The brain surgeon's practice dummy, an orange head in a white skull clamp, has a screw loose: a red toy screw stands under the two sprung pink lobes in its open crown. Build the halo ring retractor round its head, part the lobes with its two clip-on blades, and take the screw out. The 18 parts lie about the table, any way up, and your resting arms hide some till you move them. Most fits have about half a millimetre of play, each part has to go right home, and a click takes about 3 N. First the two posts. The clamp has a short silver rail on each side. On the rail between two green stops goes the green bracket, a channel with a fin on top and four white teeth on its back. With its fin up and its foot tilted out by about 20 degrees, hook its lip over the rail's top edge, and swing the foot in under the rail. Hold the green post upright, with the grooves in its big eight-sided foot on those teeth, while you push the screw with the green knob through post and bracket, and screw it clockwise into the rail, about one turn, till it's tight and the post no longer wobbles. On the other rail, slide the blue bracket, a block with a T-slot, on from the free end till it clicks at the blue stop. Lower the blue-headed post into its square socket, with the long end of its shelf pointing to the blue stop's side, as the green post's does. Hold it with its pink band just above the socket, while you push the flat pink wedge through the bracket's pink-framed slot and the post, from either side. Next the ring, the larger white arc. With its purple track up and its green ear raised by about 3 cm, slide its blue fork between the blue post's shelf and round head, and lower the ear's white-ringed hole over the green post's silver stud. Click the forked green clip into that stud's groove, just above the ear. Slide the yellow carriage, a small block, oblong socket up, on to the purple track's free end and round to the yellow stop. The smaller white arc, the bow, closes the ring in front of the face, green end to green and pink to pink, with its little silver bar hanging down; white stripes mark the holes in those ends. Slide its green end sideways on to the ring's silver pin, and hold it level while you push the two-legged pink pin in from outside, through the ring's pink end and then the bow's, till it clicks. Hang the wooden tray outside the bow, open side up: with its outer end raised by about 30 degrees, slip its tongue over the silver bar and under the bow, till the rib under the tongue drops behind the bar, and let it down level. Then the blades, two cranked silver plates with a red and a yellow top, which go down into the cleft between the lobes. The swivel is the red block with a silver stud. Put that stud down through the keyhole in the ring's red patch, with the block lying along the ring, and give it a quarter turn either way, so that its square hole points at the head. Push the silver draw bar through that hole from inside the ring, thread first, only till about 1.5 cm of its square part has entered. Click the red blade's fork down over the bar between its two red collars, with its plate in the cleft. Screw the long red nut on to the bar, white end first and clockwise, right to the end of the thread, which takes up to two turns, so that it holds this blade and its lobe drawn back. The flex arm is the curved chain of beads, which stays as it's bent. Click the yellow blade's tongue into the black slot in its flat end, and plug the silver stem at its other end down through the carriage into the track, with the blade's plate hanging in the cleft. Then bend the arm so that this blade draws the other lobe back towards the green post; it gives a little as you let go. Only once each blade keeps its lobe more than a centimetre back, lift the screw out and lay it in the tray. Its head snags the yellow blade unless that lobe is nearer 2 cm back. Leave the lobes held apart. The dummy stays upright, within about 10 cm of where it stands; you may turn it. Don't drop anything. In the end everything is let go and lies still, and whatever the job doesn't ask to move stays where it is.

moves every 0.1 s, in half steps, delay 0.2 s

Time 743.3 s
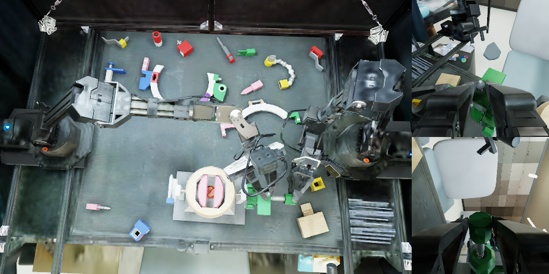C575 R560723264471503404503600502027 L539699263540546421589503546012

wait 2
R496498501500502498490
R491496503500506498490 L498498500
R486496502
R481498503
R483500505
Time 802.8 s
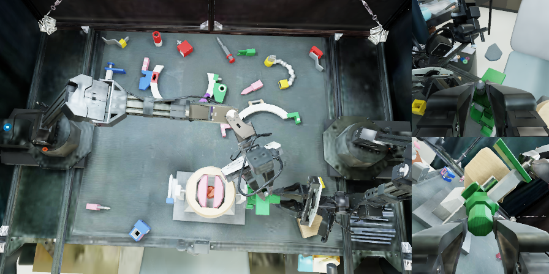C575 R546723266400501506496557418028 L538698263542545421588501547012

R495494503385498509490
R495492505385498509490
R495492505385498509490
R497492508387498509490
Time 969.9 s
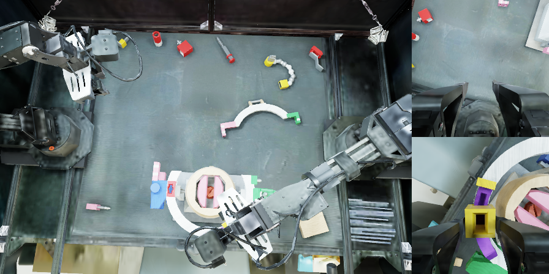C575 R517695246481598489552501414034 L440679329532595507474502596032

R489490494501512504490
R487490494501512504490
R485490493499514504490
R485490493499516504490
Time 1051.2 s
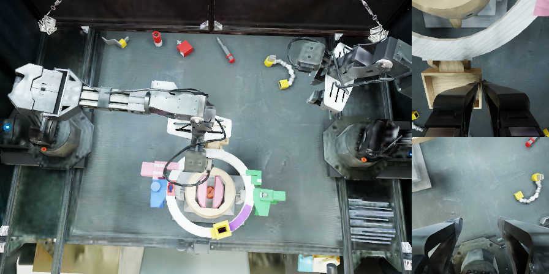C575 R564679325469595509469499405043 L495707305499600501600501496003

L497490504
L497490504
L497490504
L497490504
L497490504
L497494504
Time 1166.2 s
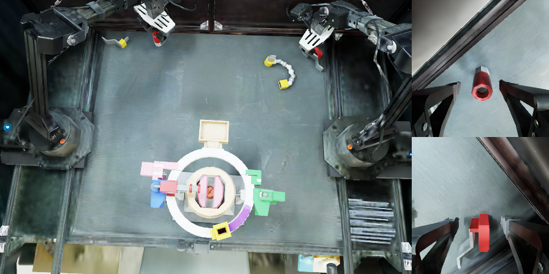C575 R591748397502600505429505430053 L457745406499600498424500565052

R500500500500500500460 L500498500502500500460
R500500500500500500477 L500498498500500500474
R500498500502500500477 L498498498500500500474
R500500500500500500477 L498498498500500500474
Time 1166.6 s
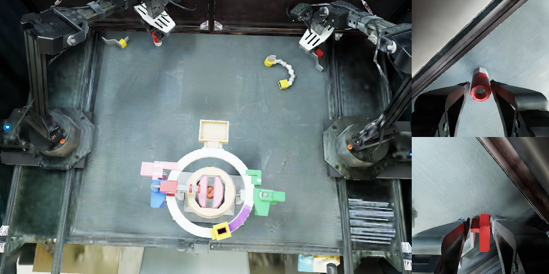C575 R591748397502600505429505430024 L457745406500600499424500565027

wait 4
R500494500 L498494498
R500490500 L498488498
R499454496 L498456498
R497420493 L500424498
R461406479498488510490 L515402474510502504490
R429412464493478519490 L529398448519502509490
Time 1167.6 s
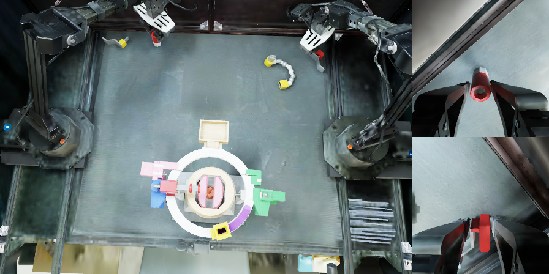C575 R592745395503600503429504429024 L456743405498600497424500565027

R393424439487464530490 L544404410530504515490
R377432424482458535490 L543416381535506520490
R372428415481454539490 L532420374542506515490
R375426410481454541490 L521418376547506510490
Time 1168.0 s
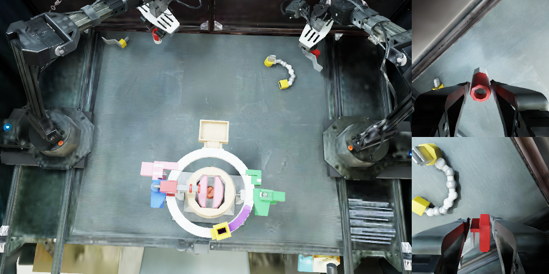C575 R581733386492600495441491420024 L461727395492599509424488564027

R382420405482452544490 L510414382553506501490
R387416402484452546490 L503412387558506496490
R394408399486452548490 L499408388560508482490
R398404395485450550490 L494408390559512474490
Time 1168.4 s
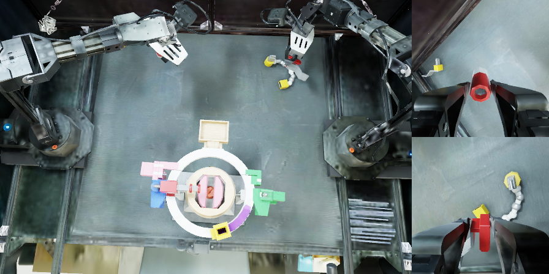C575 R561723370474593476471469410024 L466713372489592537426467559027

R409396391485448552490 L491408399557516461490
R416394388487448555490 L490410405553518452490
R428388384486448557490 L488414413546520445490
R435382383486448557490 L487420419538522442490
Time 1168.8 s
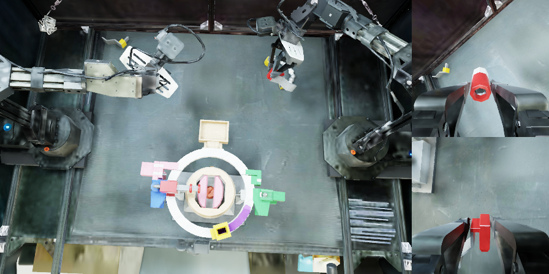C575 R544707350458578454515456412024 L466693349513572568421467551027

R443382385486448558490 L488430425529524440490
R445384385486448558490 L490438427522526441490
R425402390484450556490 L500464415518530444490
R404418394483450552490 L509484400517534446490
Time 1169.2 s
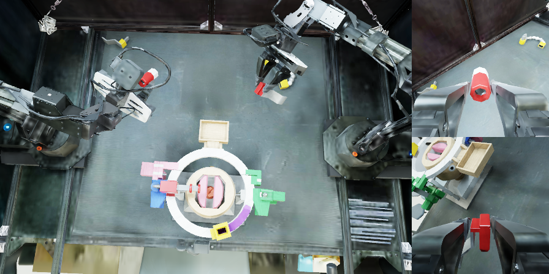C575 R534690330453558433555459427024 L463679334547549573419491558027

R391440392480450545490 L517514379512542451490
R387452387479452541490 L517534365510546455490
R395462377475454538490 L508544357505552460490
R403464370473456538490 L499548352504556464490
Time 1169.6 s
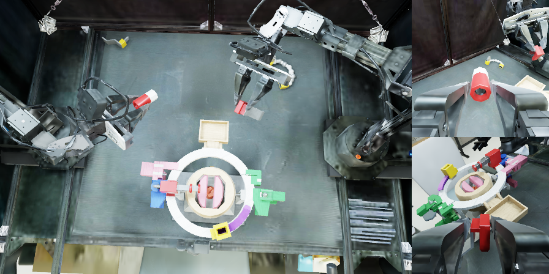C575 R517681312463539416583472451024 L464678314575526560435517574027

R416468362472456536490 L481548353499562467490
R425470357472458536490 L468550353495564469490
R443474360472462532490 L460546367494562475490
R455476369473468530490 L453544382495558481490
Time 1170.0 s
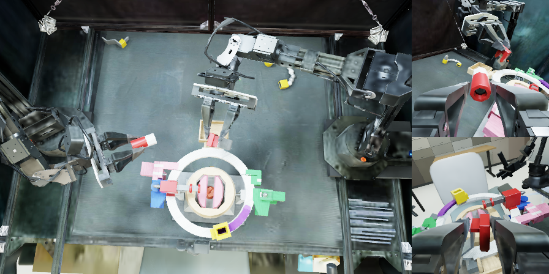C575 R504678292478521405595483474024 L462684292593511534464534587027

R470478402478476523490 L462536416498544487490
R482478430481484515490 L470530440501532492490
R492480466488492510490 L485522471507516495490
R494480489493498507490 L494516487509506497490
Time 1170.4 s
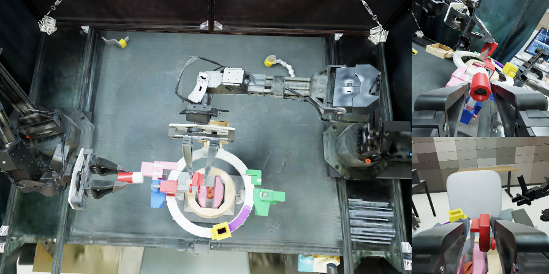C575 R496678271494506400600494494024 L454689273600502502497545589027

R498480498497500506490 L499512496511502498490
R498480500497500506490 L500510498511500498490
R500482500 L500510498511500498490
R500482500 L500510498511500498490
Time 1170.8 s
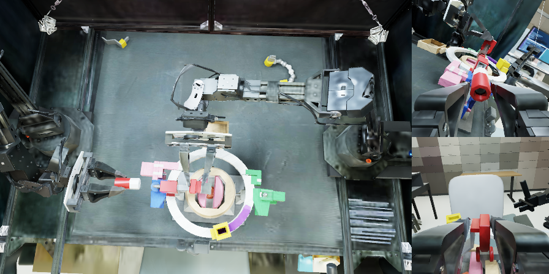C575 R495678268496504400600495496024 L453690271600501498501546589027

R500482500 L500510498511502498490
R500482500 L500512498510502500490
R500482500 L500512498510500500490
R500484500 L500510498508500499490
R500484500 L500510500509500497490
R500486500 L500510498509500497490
R500486500 L500510498511500498490
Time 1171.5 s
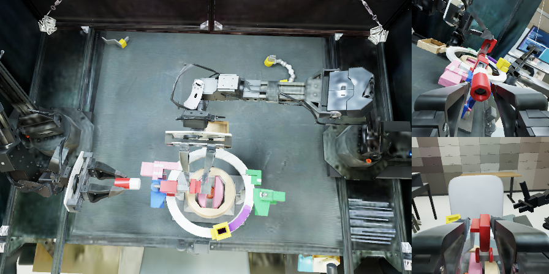C575 R495677268496503400600496496024 L452690271600501498501546589027

R500486500 L500510498510500500490
R500486500 L501510496511502498490
R500488500 L502510498511500498490
R500488500 L502510498510500500490
R500490500 L500510498510500500490
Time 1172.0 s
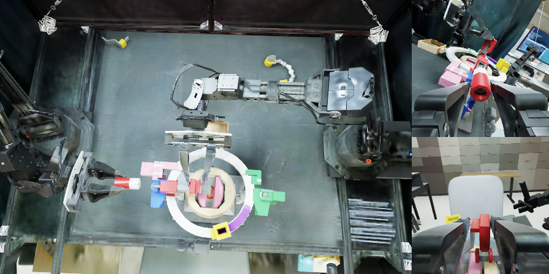C575 R495677268496503400600496496024 L452690271600501498502546589027

R500490500 L500510498510500500490
R500490500 L502510498508500499490
R500490500 L502508498509500497490
R500490500 L500508498509500497490
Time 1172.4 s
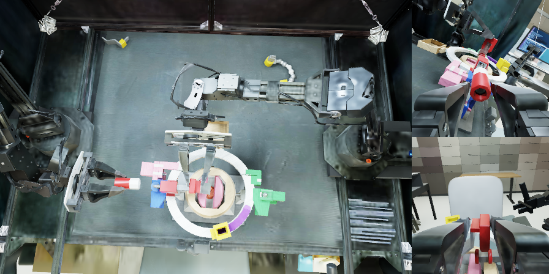C575 R495677268496503400600496496024 L452690271600501498501546589027

R502492500 L500508498509500497490
R502494500 L502510498508500499490
R502494500 L502510498508500499490
R502496500498498502490 L500510498508500499490
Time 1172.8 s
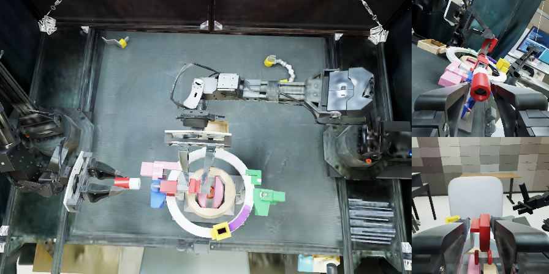C575 R495676268496503400600497496024 L452690271600501498502546589027

R502500500496496501490 L500508498509500497490
R502504502494494501490 L500508498509500497490
R502508502494494499490 L500508498511500498490
R500508502496496499490 L502510498511500498490
R500508502 L502510498510502500490
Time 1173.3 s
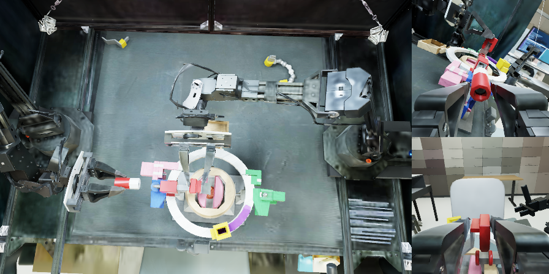C575 R496677268499500400600497499024 L452690271600501498501546589027

R500508502496498499490 L501510496510502500490
R500508502 L500510498510500500490
R500508502 L502510500511500498490
R500508502 L502508500509500497490
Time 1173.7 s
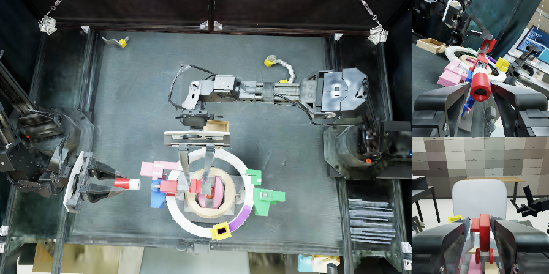C575 R496678269500498400600497500024 L452690271600501497502546589027

R500506502 L502508500509500497490
R500506502 L502510500511500498490
R500506502 L502510500511500498490
R502504502 L502510500509498497490
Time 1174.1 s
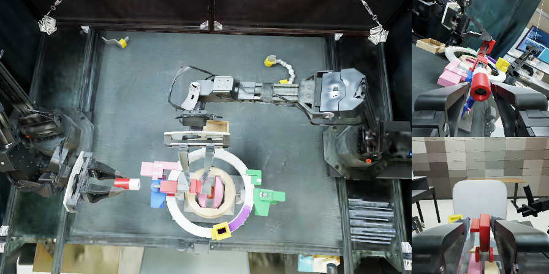C575 R495679269501498400600497501024 L452690271600501497502546589027

R502504502 L502510502508498499490
R500504502 L502510500510500500490
R500504502 L500510500510500500490
R500504502 L502510498511500498490
L502510500509500497490
R500504502 L502510500509500497490
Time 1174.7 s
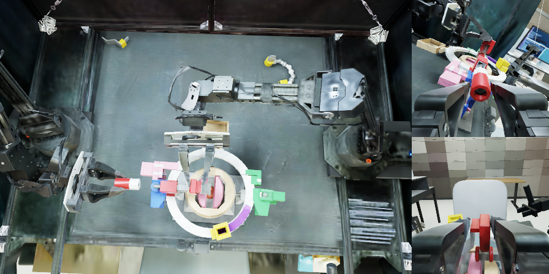C575 R495679269501498400600497501024 L452690271600501497502546589027

L502510500510500500490
L502510500510498500490
L502508500511498498490
L502510500509500497490
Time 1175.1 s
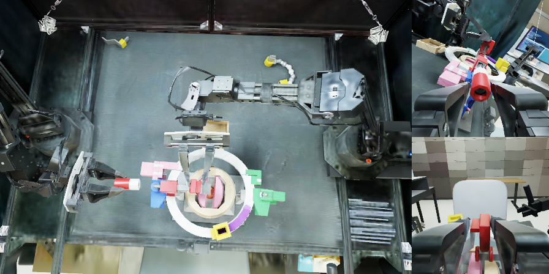C575 R495679269501498400600497501024 L452690271600501497502546589027

L500510498511500498490
L502510498510500500490
L502510498510500500490
L502510498510500500490
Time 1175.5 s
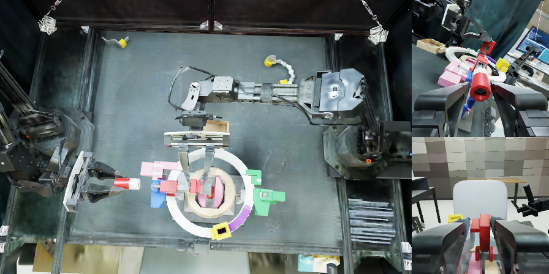C575 R496679269501498400600497501024 L452690271600501497502546589027

L502508500509500497490
L502508500509500497490
L502508500509500497490
L502510500508498499490
L502510500508498499490
L502510500511500498490
L502508498511500498490
L502508498511500498490
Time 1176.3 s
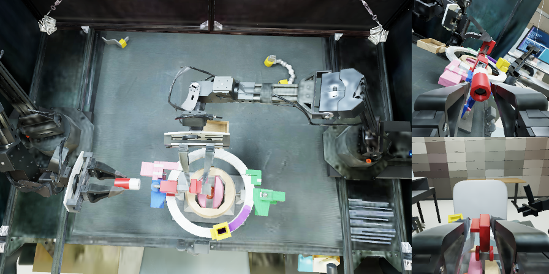C575 R496679269501498400600497501024 L452690271600501497502546589027

L502510500511500498490
L502510500511500498490
R502502500500498502490 L502510500511500498490
R502506500 L502510500508498499490
R502510498499496504490 L502510500508498499490
R500512498 L502508500508500499490
R500516500 L502506500506500499490
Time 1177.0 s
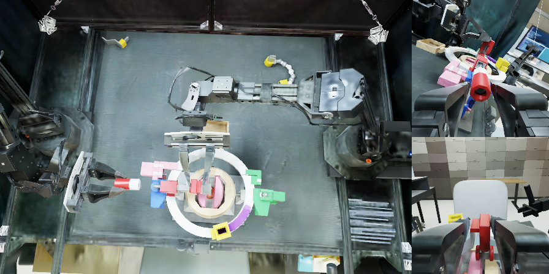C575 R496680269501497400600498501024 L452691271600501497502545589027

R500516500 L502506500506500499490
R502512500 L500506500506500499490
R502514500 L500506500506500499490
R502516500 L502508500506500499490
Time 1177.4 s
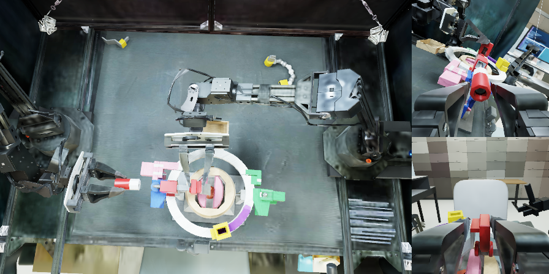C575 R496682269502497400600499502024 L452690271600501497502545589027

R500514498 L502508500506500499490
R500518498 L502508500506500499490
R500520500 L500506500506500499490
R502516500 L500508500506500499490
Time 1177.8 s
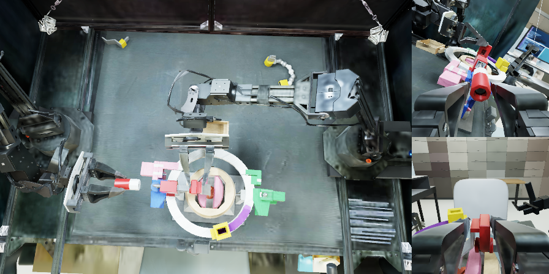C575 R496683269502497400600499502024 L452690270600500497503545589027

R500520500 L500506500
R500526500 L502504500
R500526498
R502530500 L502504502
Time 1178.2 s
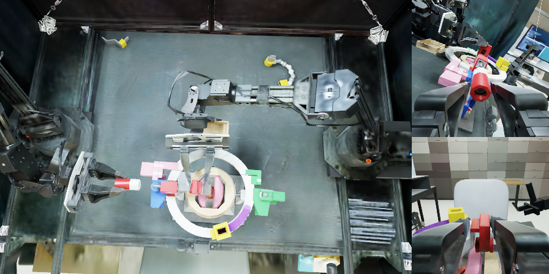C575 R496684269502496400600500502024 L452691270600500497503544590027

R504532501 L500504502
R500500500500500500490 L500504502
R500500500
R500494500
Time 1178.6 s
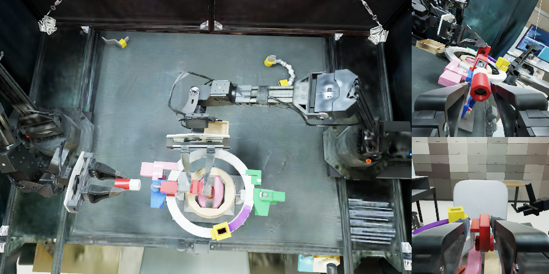C575 R496685269502495400600500502024 L452691270600500497503544590027

R500496500
R500496500
R500496500
R500496500
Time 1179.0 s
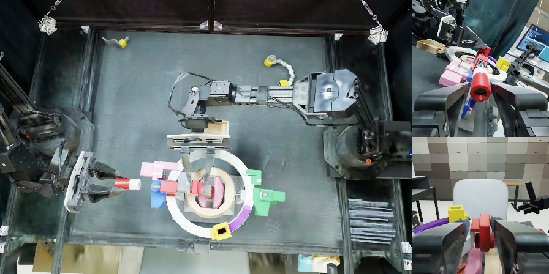C575 R496685269502495400600500502024 L452691271600500497503543590027

R500496500
R500496500
R500500500
R500504500
R500508500
R500514500
R500516500
R500520500
R500522500
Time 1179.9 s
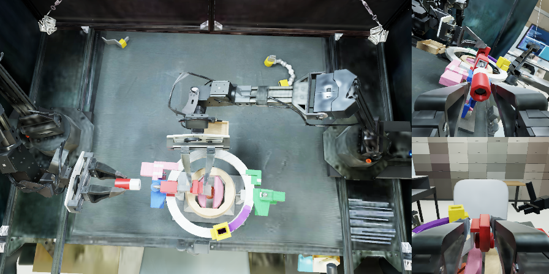C575 R496686269502495400600501502024 L452691271600500497503542591027

R500524500
R500528500
R500530500
R502534502
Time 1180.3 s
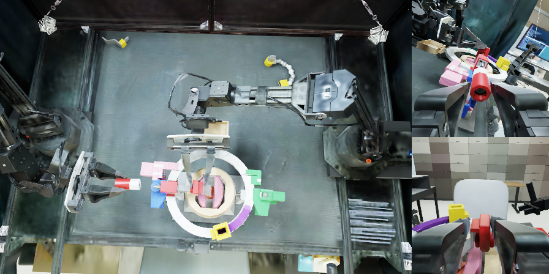C575 R496686269503494400600502503024 L452691271600500497503542591027

R504538503
R506542503503502494490
R506542501503502494490
R506534501505500495490
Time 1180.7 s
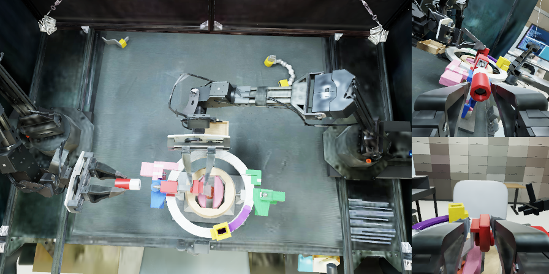C575 R497687269502493400600503502024 L452691271600500497503542591027

R506528499505500495490
R504528499505500495490
R504528499505500495490
R504526499505498495490
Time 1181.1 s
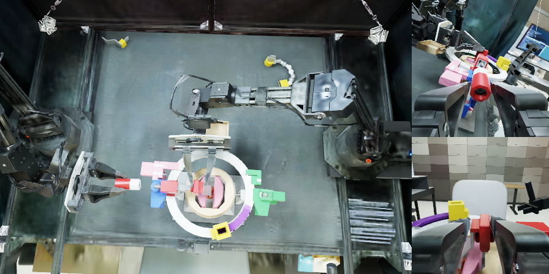C575 R497688269501493400600503501024 L452691271600500497503542591027

R504528499505498495490
R506528499505498495490
R506528499505498495490
R506526499505498495490
R504528499505500495490
R504526499505498493490
R503524496505498493490
R501522496506498491490
R499520496508498491490
R497518493508496491490
R495518493508496491490
R495514493505498493490
R495514493503498494490
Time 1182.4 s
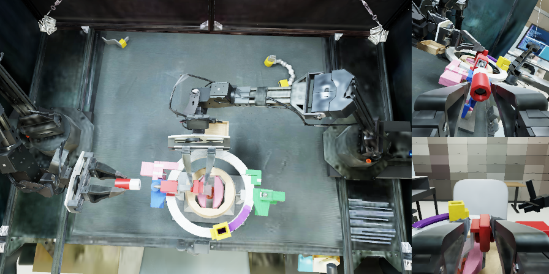C575 R496688269502494400600500502024 L452691271600500497503542591027

R495514493503498494490
R495510493505498495490
R497512491505498495490
R497514491
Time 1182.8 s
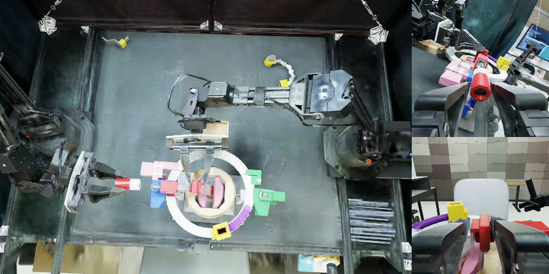C575 R496688269503495400600498503024 L452691271600500497503542591027

R499514494
R499514494
R499512492
R499512492
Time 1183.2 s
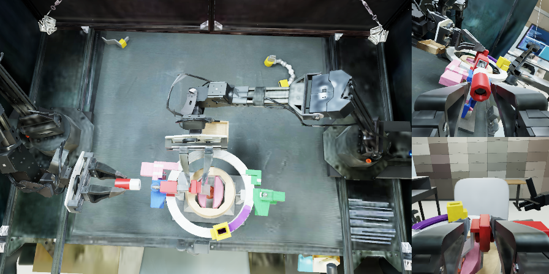C575 R495688269503495400600498503024 L452691271600500497503542591027

R501514492
R501514492
R499512492
R499514492
R501514492
R501512492
R501512492
R501512492
R501512492
R501514492
R501512492
R501512492
R501512492
R501512492
R501512494
R501510494 L506498499
R501510494 L511500498
R501510494 L517500497
R501508494 L519498497
R501508494 L519496495498500502490
R501506494 L517494495
R501506494 L515494496
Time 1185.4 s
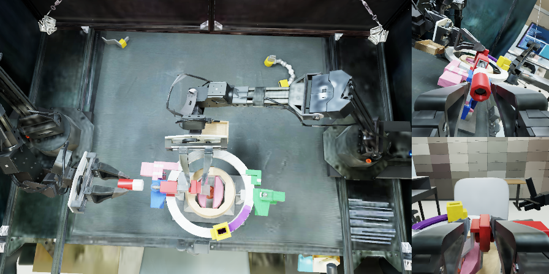C575 R495688269503495400600498503024 L455692270600501496503541591027

R501504494 L513494496
R501504494 L513494496
R501506494 L513494496
R501506494 L513494498
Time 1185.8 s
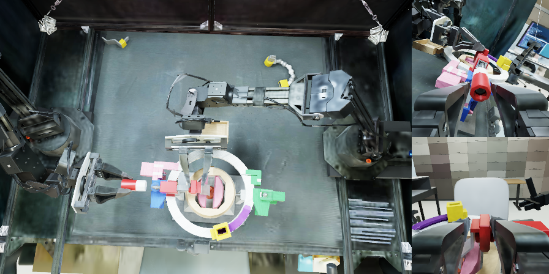C575 R495688269503496400600497503024 L456692270600501496503541591027

R501506494 L513494498
R501506494 L511492498
R501506494 L509494497
R501506494 L505494497
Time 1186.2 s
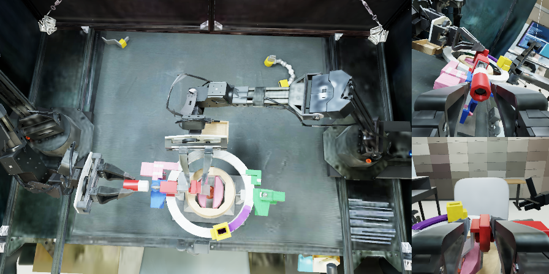C575 R495688269503496400600497503024 L458692270600501496503541591027

R501506494 L505494497
R501506494 L504492499
R501506494 L504494499
R501506494 L504494499
R501506494 L504494499
R501506494 L504492499
R501506494 L504494499
R501506494 L502496498
R501506494 L502496498
R501506494 L502496498
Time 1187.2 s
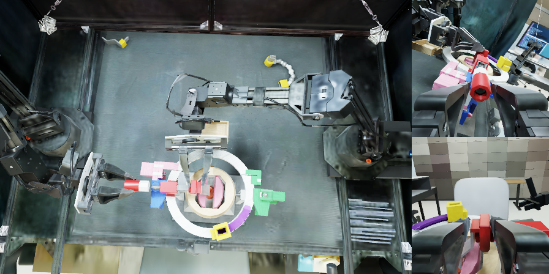C575 R495688269503496400600497503024 L458692270600501496503541591027

R501506494 L502494498
R501506494 L502496498
R501506494 L502496500
R501506494
R501506494
R501506494
R501506494
R501506494
R501506494
R501506494
R501506494
R501504494
R503502494
R503500494
R503500494
R503498494
R503496494
R503494494
R503492494
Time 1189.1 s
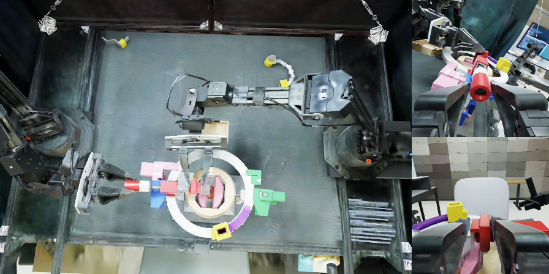C575 R495688269503496400600497503024 L458691270600501496503542591027

R503492494
R505490495
R505488495
R505486495
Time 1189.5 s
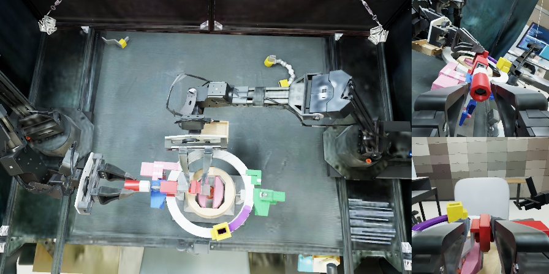C575 R495688269502496400600496503024 L458691270600501496503542591027

R505488495
R505488495
R505488495
R505488495
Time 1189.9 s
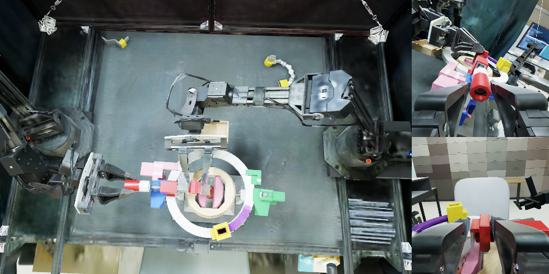C575 R495688269502496400600495503024 L458691270600501496503542591027

R505488495
R505488495
R505488495
R505488497
R503490496
R503490496
R503490496
R502492498
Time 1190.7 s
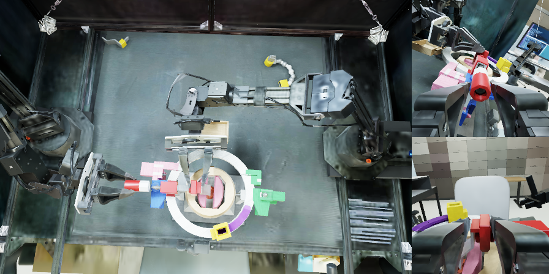C575 R495687269503497400600495503024 L458691270600501496503542591027

R502492498
R502492498
R502492498
R502492498
R502492498
R502494500
R502494500
R500494500
R500494500
R500494502
R500494502
R500494500
R500494500
R500496502
R500498500
R500502498
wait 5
R498500500
R496502501
R494502501
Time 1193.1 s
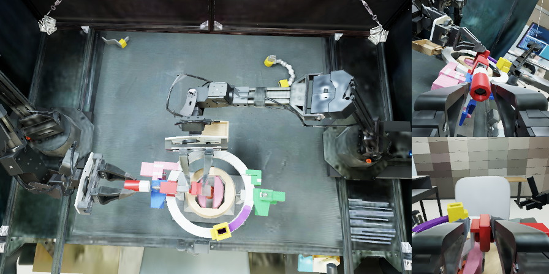C575 R495687268503497400600496503024 L458691270600501496503542591027

R494502501
R492502501
R490504500
R492504501
R492506501
R494506501
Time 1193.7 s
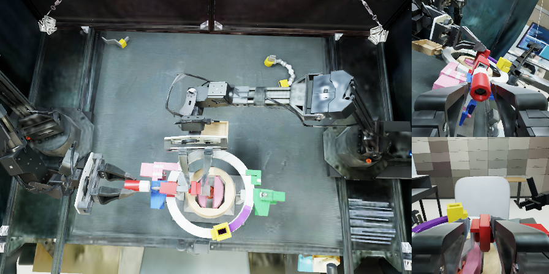C575 R495686268503498400600497503024 L458691270600501496503542591027

R494506501
R494506501
R494506501
R494504501
R494506501
R496506499
R496506501
